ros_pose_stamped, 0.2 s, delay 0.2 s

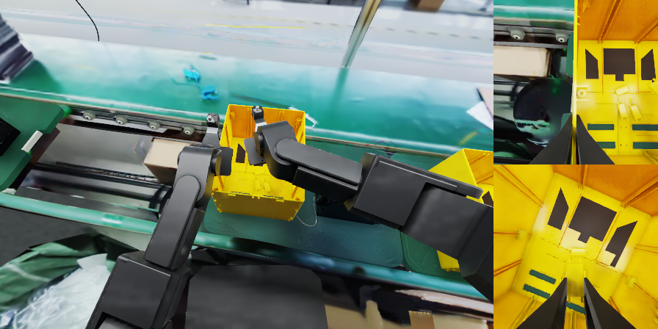R 536 -12 141, 32 10 -94, 26 -97 -2, 17. L 521 108 154, 54 -8 -84, -14 -99 0, 3. Base. Camera 217 27 667, 48 0 -88, -1 -100 -1
right_pose: {position: {x: 0.5360, y: -0.0116, z: 0.1406}, orientation: {x: -0.978, y: -0.126, z: -0.166, w: 0.030}}
right_gripper: {position: 0.0166}
left_pose: {position: {x: 0.5212, y: 0.1076, z: 0.1535}, orientation: {x: 0.956, y: -0.068, z: 0.285, w: 0.021}}
left_gripper: {position: 0.0029}
base: {forward: 0.0000, left: 0.0000, turn_left: 0.000}

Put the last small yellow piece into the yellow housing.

right_pose: {position: {x: 0.5503, y: -0.0327, z: 0.0727}, orientation: {x: -0.989, y: -0.116, z: -0.088, w: 0.014}}
right_gripper: {position: 0.0111}
left_gripper: {position: 0.0000}
